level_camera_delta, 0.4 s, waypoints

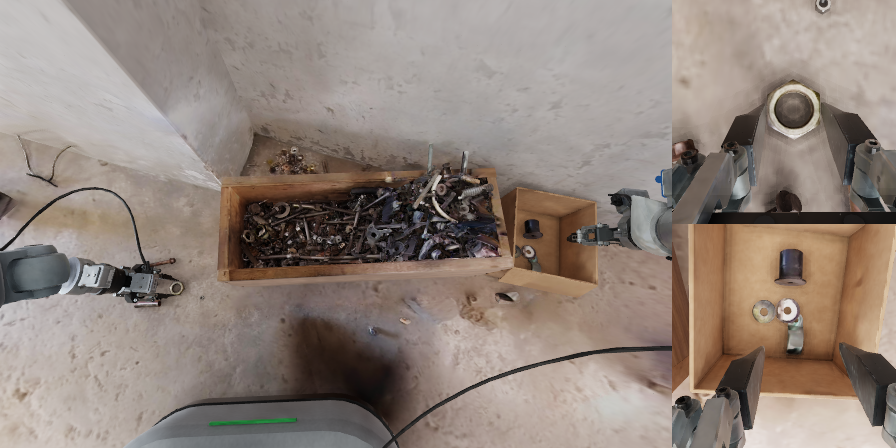R 530 648 149, 10 98 15, 99 -9 -7, 51. L -433 850 63, 42 91 -3, -5 -1 -100, 36. Camera 868, 0 96 27, 100 0 0

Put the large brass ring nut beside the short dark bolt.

R500499500500501500501 L500500502500500500511
